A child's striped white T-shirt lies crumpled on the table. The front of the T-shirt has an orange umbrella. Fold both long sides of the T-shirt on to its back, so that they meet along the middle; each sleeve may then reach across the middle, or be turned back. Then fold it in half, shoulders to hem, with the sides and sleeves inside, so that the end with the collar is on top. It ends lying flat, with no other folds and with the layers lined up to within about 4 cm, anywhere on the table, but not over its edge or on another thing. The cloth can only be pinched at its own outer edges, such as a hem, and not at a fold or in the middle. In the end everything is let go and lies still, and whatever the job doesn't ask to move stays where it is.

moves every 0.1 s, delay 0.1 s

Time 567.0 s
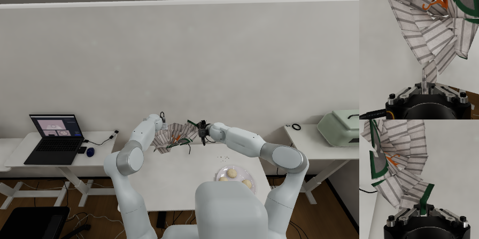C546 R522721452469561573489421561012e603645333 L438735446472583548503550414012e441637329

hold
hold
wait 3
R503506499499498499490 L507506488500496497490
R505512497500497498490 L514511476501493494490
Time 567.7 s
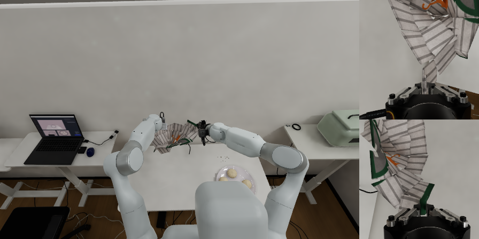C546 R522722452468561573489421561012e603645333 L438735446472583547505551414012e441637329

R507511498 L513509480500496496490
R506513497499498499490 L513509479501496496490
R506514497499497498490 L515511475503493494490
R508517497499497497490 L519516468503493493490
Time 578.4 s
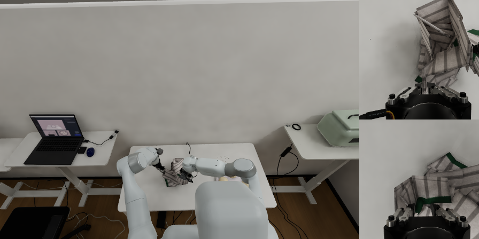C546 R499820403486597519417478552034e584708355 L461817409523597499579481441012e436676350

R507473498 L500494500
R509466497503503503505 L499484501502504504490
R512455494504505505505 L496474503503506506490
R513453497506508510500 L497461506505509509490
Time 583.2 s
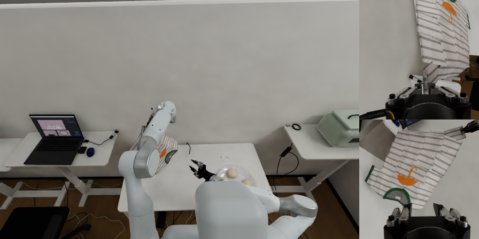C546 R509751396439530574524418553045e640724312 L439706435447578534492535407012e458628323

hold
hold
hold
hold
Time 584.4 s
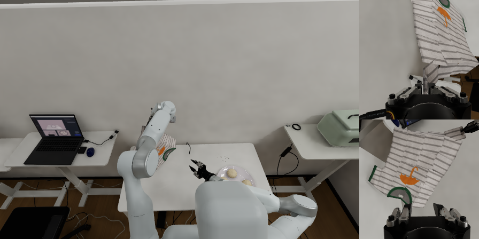C546 R509751396439530574524418553045e640724312 L439706435448578534492535407012e457628324

hold
hold
hold
hold
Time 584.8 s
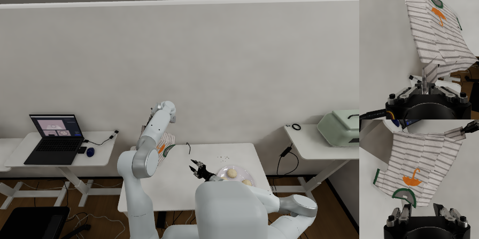C546 R509751396439530574524418553045e640724312 L439706435448578534492535407012e457628324

hold
hold
hold
hold
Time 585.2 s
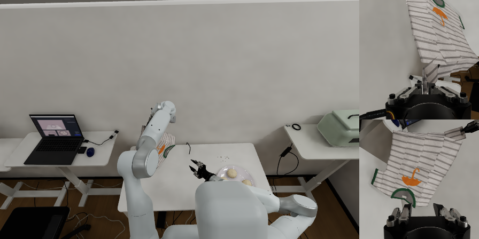C546 R509751396439530574524418553045e640724312 L439706435448578534492535407012e457628324

hold
hold
hold
hold
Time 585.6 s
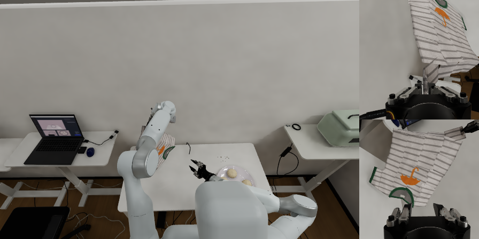C546 R509751396439530574524418553045e640724312 L439706435448578534492535407012e457628324

hold
hold
hold
hold
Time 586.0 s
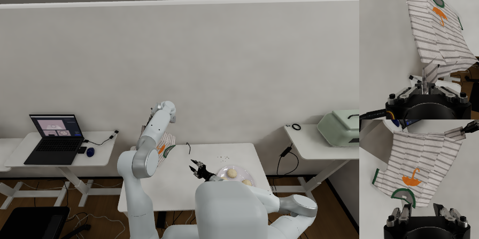C546 R509751396439530574524418553045e640724312 L439706435448578534492535407012e457628324

hold
hold
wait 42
R494501513499498504500
R487502527499497508500
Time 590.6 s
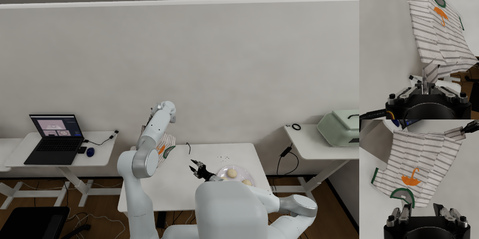C546 R508751396438529573524419553045e640724312 L439706435448578534492535407012e457628324

R493503523499499505500
R490503522499498505500
R484501526499496508500
R483503535498497508500
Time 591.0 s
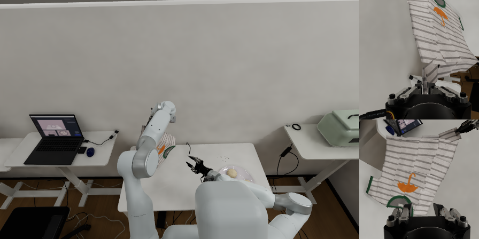C546 R503751405433524570530422556045e636727316 L439706435448578534492535407012e457628324

R487502525499498506500
R486500525499498506500
R484501529498497508500
R482502534498496509500
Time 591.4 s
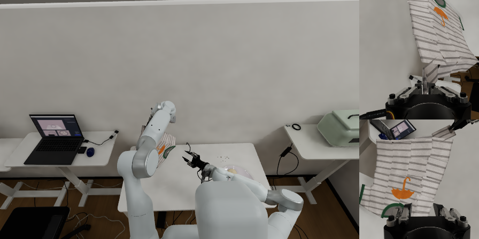C546 R497752416428519567535427559045e630731321 L439706435448578534492535407012e457628324

R487501525499497506500
R487501525499498506500e480513511
R483499529499497508500e475516513
R482503534498497509500
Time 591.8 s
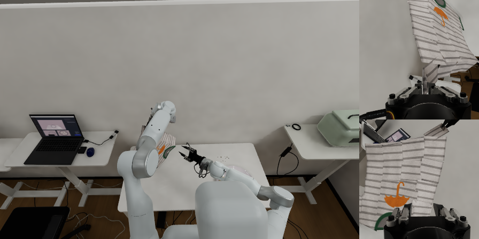C546 R491752426423512563539432562045e623735326 L439706435448578534492535407012e457628324

R486503524499498506500
R486502524499498506500
R482500528499496508500
R482501533498497508500
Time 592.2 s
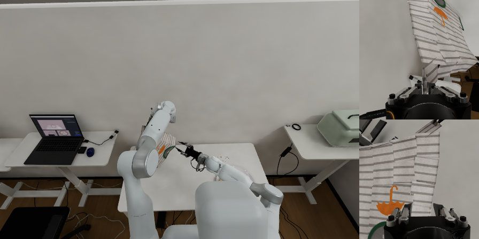C546 R485753436419505559544438565045e613739331 L439706435448578534492535407012e457628324

R486500525499498506500
R487499521499498505500
R489500519499498505500
R490499518500498505500
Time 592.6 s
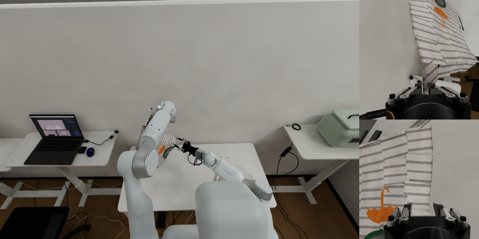C546 R480753446417499556546443568045e602741337 L439706435448578534492535407012e457628324

R491500514500498504500
R493500512499499503500
R494499510
R495498508500499502500
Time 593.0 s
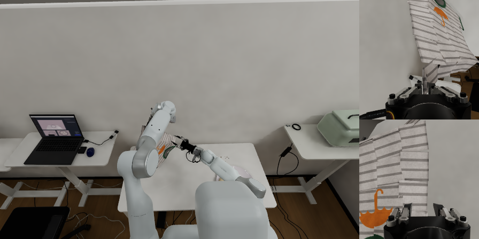C546 R477754451416496554548446570045e595742340 L439706435448578534492535407012e457628324

R496498507
R496499508500499502500
R496498507
R497499506
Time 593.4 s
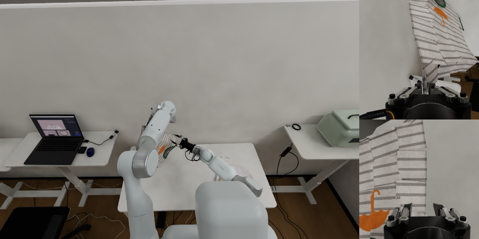C546 R475754454416494553548448570045e591741341 L439706435448578534492535407012e457628324

R498498502
R500498501
hold
hold
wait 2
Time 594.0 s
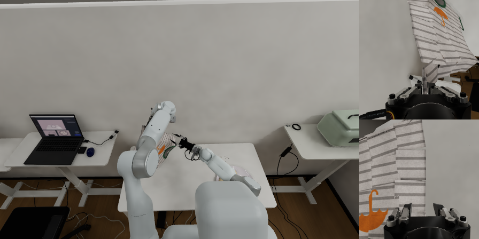C546 R474754455416493553548448570045e589741342 L439706435448578534492535407012e457628324

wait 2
R497500501
R495501503
R490500505
R488499505
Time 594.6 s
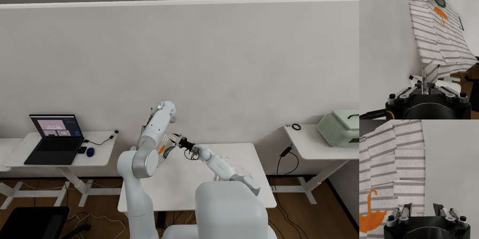C546 R473754456416493553549448570045e588741342 L439706435448578534492535407012e457628324

R490498503
R492499503
R493500504
R492500503
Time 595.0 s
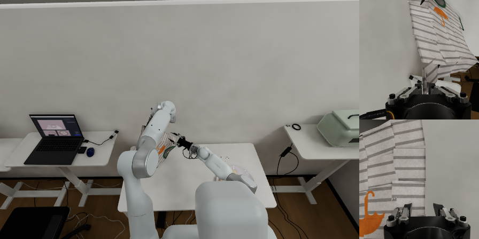C546 R470753458416493553549448570045e584740344 L439706435448578534492535407012e457628324

R491499502
R493500502500500501480
R494500502500499501480
R496501502499500500460e497494504
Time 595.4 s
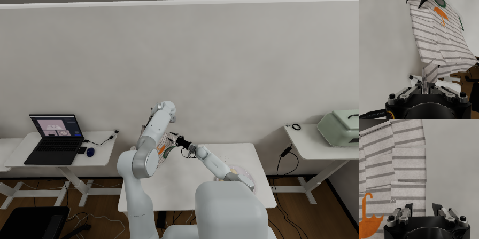C546 R468753459416493553549448570035e581739345 L439706435448578534492535407012e457628324

R498499501500500500471e500495503
R498500499501500499484
R501502500500500499489
R501502500500500499489
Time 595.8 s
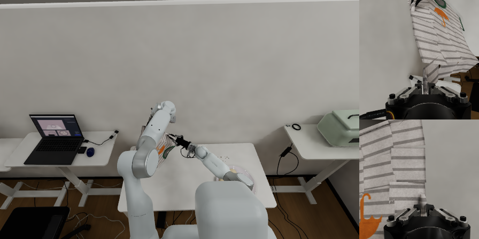C546 R467752459416492553549448570012e580738345 L439706435448578534492535407012e457628324

R501501500500500500489
hold
hold
hold
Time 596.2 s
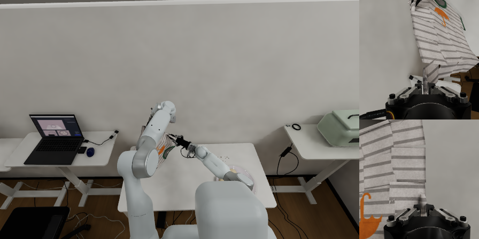C546 R467753459415493553549448570012e580738345 L439706435448578534492535407012e457628324

hold
hold
hold
R506497498500503496490 L500502501501500498490
R513493495501506492490 L500504503501500496490
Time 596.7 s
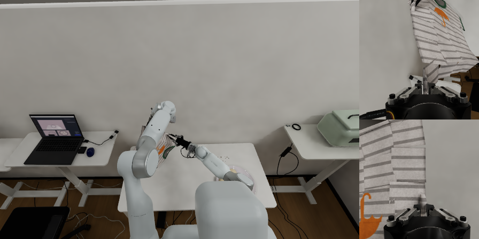C546 R467753459416494554549448570012e582738345 L439706435448578534492536407012e456629324

R519487490502507488490 L500507503501500494490
R524485490502509486490 L500508504502501493490e473505501
R524480490502510485490 L500509503502501493490e469506501
R523480489502510485490 L502511502502500492490
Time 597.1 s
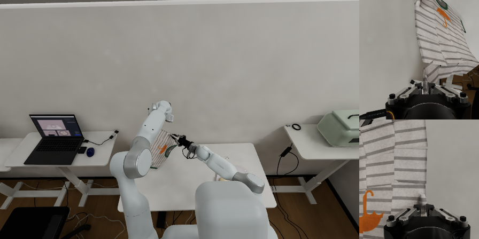C546 R475750457424507564547439563012e594735344 L438708437454581537495539408012e450629324

R520479489503509486490 L503512503502501493490
R519481489503509486490 L501512503502501493490
R516483489501509485490 L501515502501500492490
R513482488500508484490 L501515502501500492490
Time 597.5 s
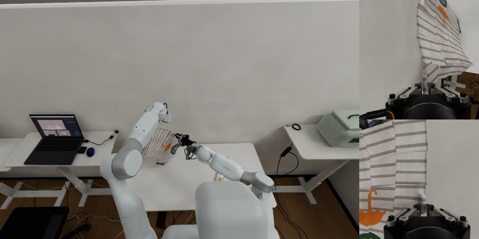C546 R484745454438521575542428555012e603728343 L438712438463584540499543410012e441631323

R510481488500507484490 L501517502502500493490
R508482489500506484490 L502517502501501493490
R503487493500503490490 L502513500500501495490
R500487493501503492490 L501511501501500496490
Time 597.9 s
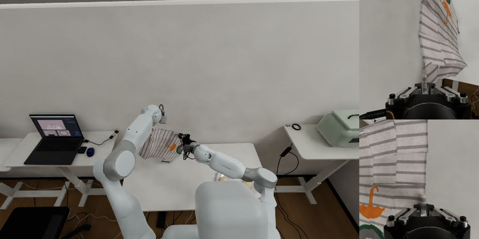C546 R489740450452534581531421552012e605717346 L438718439471586542503545411012e435634323

R504492492500505490490 L502512501501500496490
R506485495501504487490e486397513 L501513500500500495490
R504483500503502491490 L502509500500501497490
R500486498503501493490 L502507501500501498490
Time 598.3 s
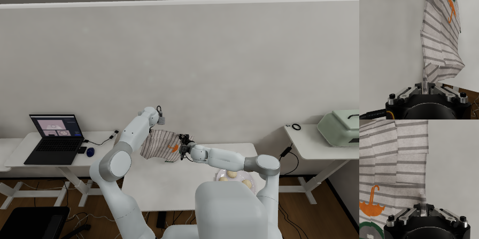C546 R491739447461541583525418552012e602690351 L437721440476587543506546411012e431636323

R502494495500502493490e483455500 L503508501500501497490e501499500
R501491495500502492490e477448498 L501509501500500496490e500500500
R500487496501502492490 L499508500501500498490
R499490496501502492490 L501507500501501498490
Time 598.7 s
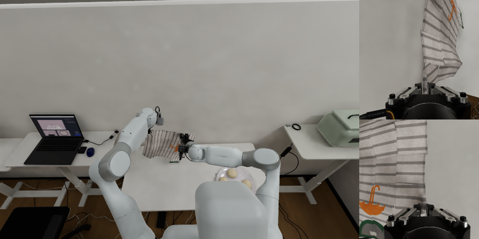C546 R493737446469544584520417552012e596674351 L438724441479587544508547412012e430636323

R498494497501501495490e484475497 L501506499
R498496499 L502503499
R499498499 L503502499
L503501499
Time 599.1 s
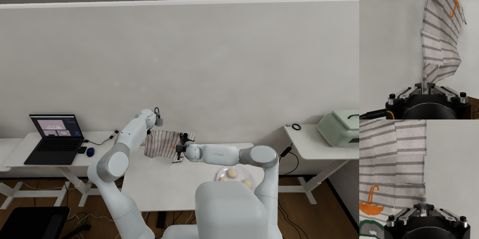C546 R493735446472545585516415551012e591666350 L437725441481587545508547412012e429637323

L502501500
L502501500
hold
hold
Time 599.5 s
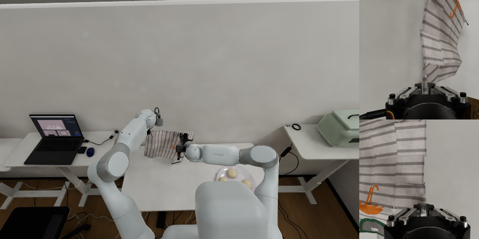C546 R493735445472545585516415550012e591666350 L438726441481587545508547412012e429637323

hold
hold
hold
hold
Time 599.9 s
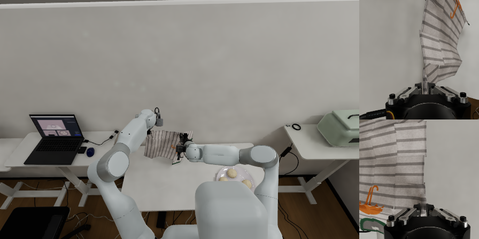C546 R493735445472545585516415550012e591666350 L438726441481587545508547412012e429637323

hold
hold
hold
hold
hold
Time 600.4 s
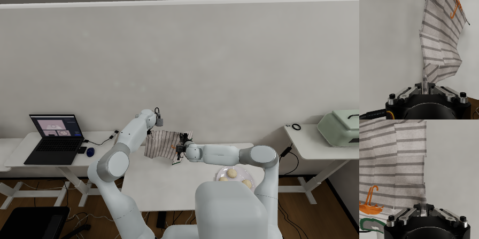C546 R493735445472545585516415550012e591666350 L438726441481587545508547412012e429637323

hold
hold
hold
R496512498500499501490 L494514498
R492523496500498501490 L489528497501500500490
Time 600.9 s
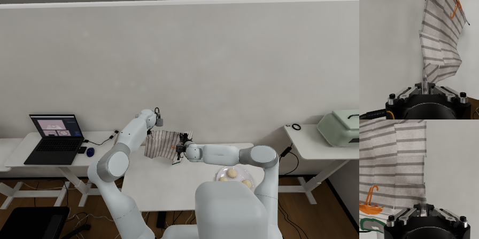C546 R492735445472545585516415550012e590666350 L438726441481587545508547412012e428637323

R493523495e488498503 L489525495
R491522494499498500490e484494502 L489525492
R488521494500498500490 L488527493502499500490
R486528493499497501490 L485537489
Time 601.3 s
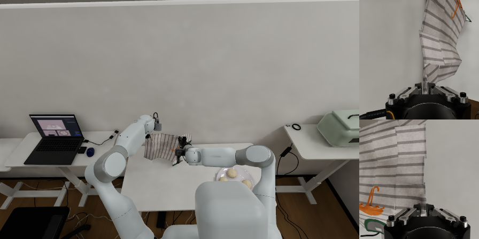C546 R489743443470545584516415551012e587667351 L435735440482586547508549413012e425640323

R491523494 L489528490
R493521490498499500490e488500502 L490525488501499500490
R491521485497499501490e487498502 L489526485504499500490e488502492
R487524480497497500490 L489533477503499499490e486503491
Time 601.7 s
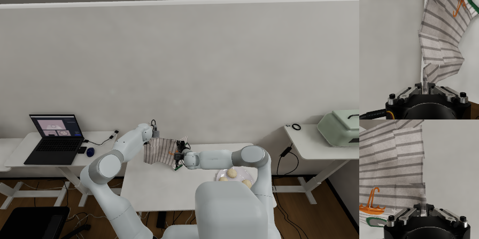C546 R486752440467546582516417553012e583669353 L431746437481585549509552415012e419643322

R491516486498498500490 L492523482
R493518482496499500490 L493521481501500499490
R494519478494499500490 L493522478504499499490
R492522472493498500490e494499501 L491529470503499499490
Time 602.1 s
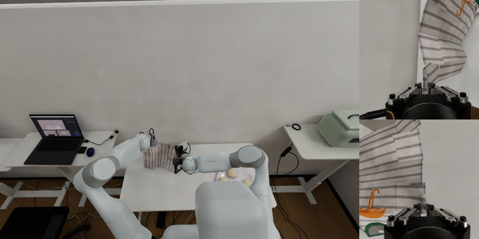C546 R483759433466550580515419557012e581670353 L428756430482583553510555417012e414644319

R494515481495499500490e493496500 L496521478e495498493
R495514480496498500490 L497518479502500499490e498497494
R496516477494498501490 L496519477505500499490
R497522471492498501490 L496528467503499498490
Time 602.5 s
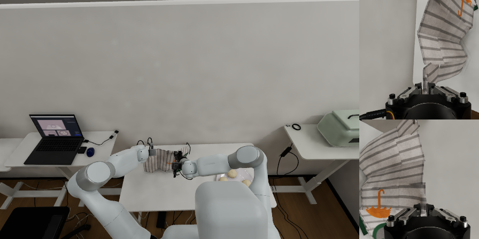C546 R481765424464556575513424563012e579670353 L426764422483580558511560420012e410645316

R499515480494499501490 L498521475e495502496
R499516479493499501490 L500519477502499499490e499500499
R500519475490500500490e498496499 L499520475504499500490
R500522472488499499490e497495499 L500527467503499499490
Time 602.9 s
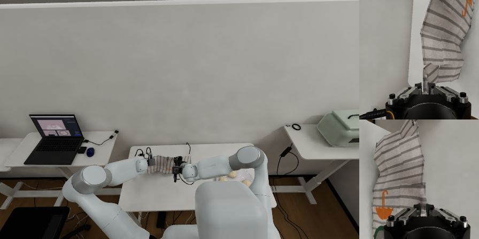C546 R481773415463563568513431571012e580671354 L426771413483577562513564424012e406647314

R499521473489498499490 L501528468502500499490
R500522474490499499490 L501529469502500499490e497509505
R500525473489499498490 L500529469502499499490e501508509
R500517482493499499490 L500521478
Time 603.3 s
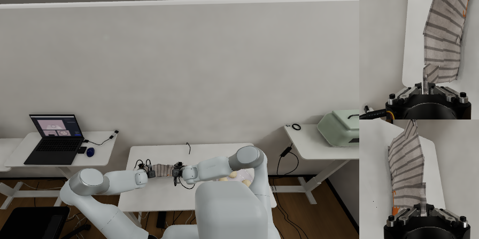C546 R481782404464574557510442581012e580671354 L426781403484574566514568428012e402652314

R499518483495499500490 L500521479500500500490
R500525478494499500490e495507503 L500524479503500500490
R501531473493498500490e495511503 L500533470e499520515
R500522481495498500490 L500524478500499500490e506511515
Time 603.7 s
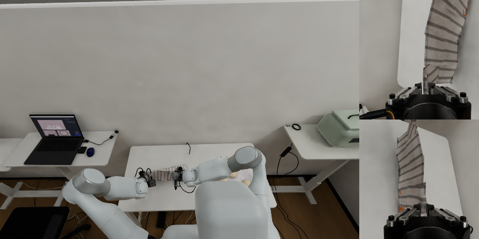C546 R481790397464578550509449586012e579673354 L426790395484572568515570430012e401657317

R500523482496499500490 L500522481
R499527479497499501490 L501526479501500501490
R499533474496499501490 L501533473501500501490
R500524480497499500490 L501524480
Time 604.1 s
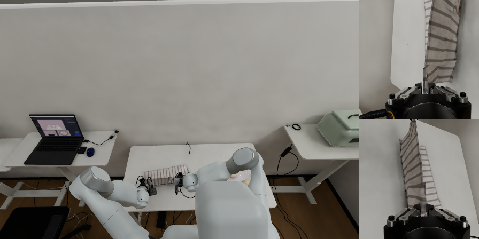C546 R482799389463580546507453588012e578678356 L426799387483570569514572432012e402664323

R500524482498499500490 L501524481e505521515
R499526481498499501490e502526503 L501525483501500501490e507525518
R500530478497499500490e503530503 L499529480
R501525482 L499525483500500501490
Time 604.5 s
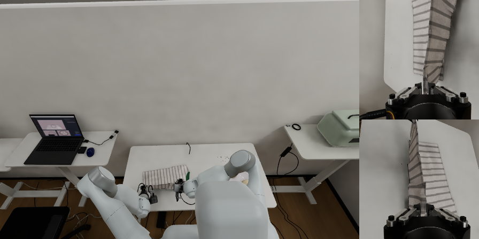C546 R482809382462582544506455589012e577686357 L427809380482569570514572432012e402674328

R500514490 L499513492
R500512493496500499490 L500511493
R499512493495500497490 L500510495501500501490e508511510
R500511493495500497490 L499511493e509512511
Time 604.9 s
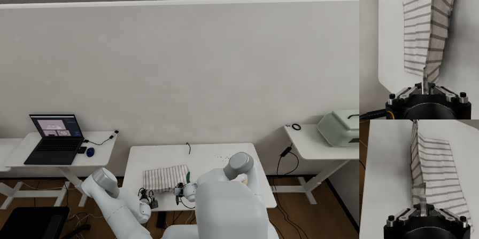C546 R482815378463584540505458591012e576691357 L427815376481569570514573433012e403681330

R498509492496499498490 L499509494
R499508495497499498490 L498508495
R499508495497500498490 L499507496
R500508495497500498490 L499506496501500500490
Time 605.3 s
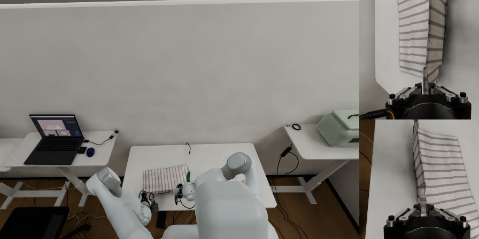C546 R482818376466587536503463593012e574692357 L427819374481569570513573433012e405684333

R500508494497500498490 L499506496
R500507496497500499490 L500506497e506507506
R499504497 L500503499e506504505
hold
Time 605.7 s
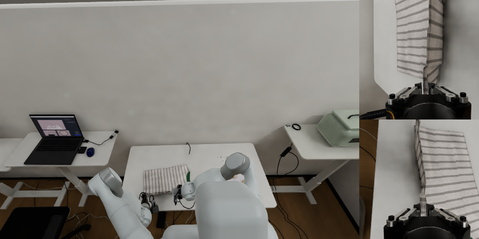C546 R482820374468589533502466594012e573692358 L428821372481568571513573433012e405687334

L498500500
L498500500
L498500500
hold
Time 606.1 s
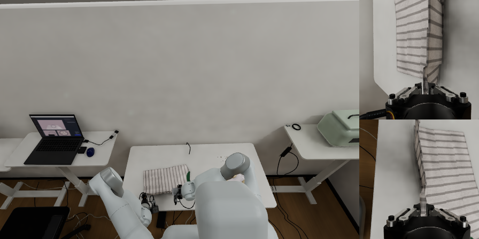C546 R482821374468589533502466594012e573692358 L427821372481568571513573433012e406687335

hold
hold
hold
hold
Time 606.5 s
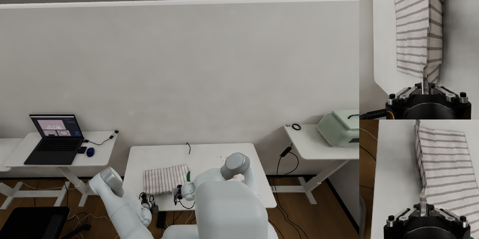C546 R482821374468589532503467594012e573693358 L427821372481568571513573433012e406687335

hold
hold
hold
hold
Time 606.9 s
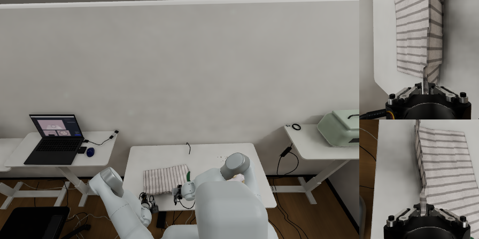C546 R482821374468589532503467594012e573693358 L427821372481568571513573433012e406687335

hold
hold
hold
R501503497503499502490 L501502494498499500490
R503506495505498504490 L502504489496498500490
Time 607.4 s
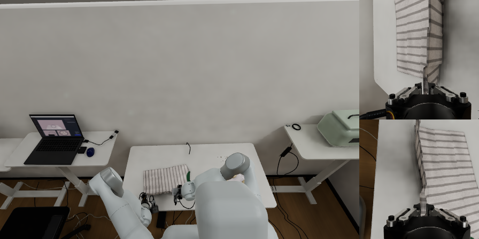C546 R482821374467588533502465594012e573693358 L427821372481568571513573433012e406687335

R506515486504497503490 L505509477493496500490
R507519484505497503490 L506511469491495500490
R505513488503498502519e511521498 L506510475493497499490
R505506493500499500519e512514498 L504507485496499499490
